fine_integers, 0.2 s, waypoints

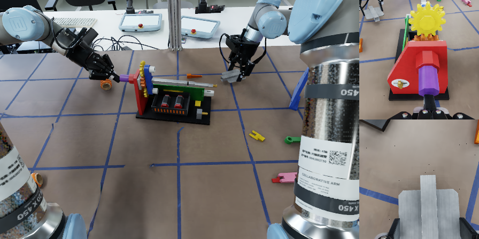R 731 -260 34, -8 24 -97, 95 32 0, 76. L 589 214 145, -14 -73 -67, -98 19 0, 0. Camera -16 -11 612, 65 0 -76, -2 -100 -2
73131,-26029,3418,-17117,-23728,-2202,7582,58923,21374,14544,15339,-18540,6862,0

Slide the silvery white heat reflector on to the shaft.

68391,-25963,7407,-18345,-22840,-2455,3552,58936,21368,14550,15337,-18533,6858,44
